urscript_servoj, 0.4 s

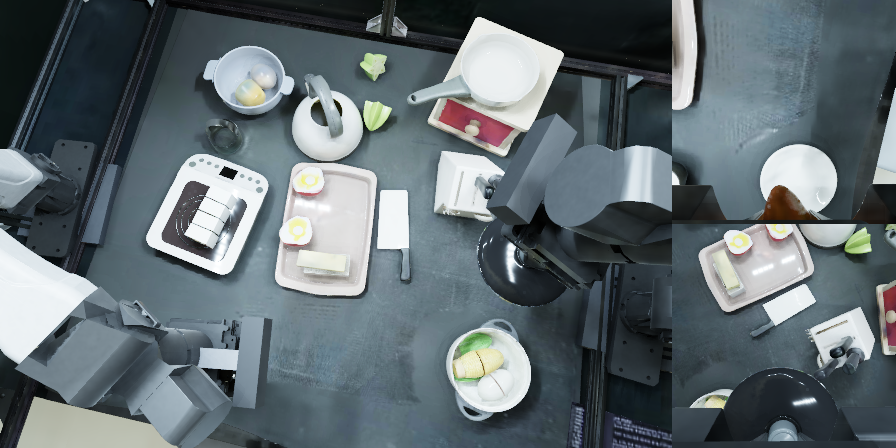R joints 3 76 81 -74 6 17, 11 -229 233, 12 35 -93, 94 -34 -1, 23. L joints -35 109 85 -55 -6 -37, -187 160 98, -1 -21 -98, -99 -15 4, 34. Camera -114 -29 712, 23 6 -97, 20 -98 -1
servoj([0.0550, 1.3303, 1.4090, -1.2914, 0.1055, 0.3036]) # right
rq_move(175) # right
servoj([-0.6048, 1.8953, 1.4779, -0.9667, -0.0983, -0.6533]) # left
rq_move(139) # left

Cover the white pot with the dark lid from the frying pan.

servoj([0.2874, 1.2591, 1.2395, -1.2158, 0.1853, 0.5309]) # right
rq_move(194) # right
servoj([-0.6707, 1.9827, 1.4883, -0.9487, -0.1212, -0.7404]) # left
rq_move(160) # left
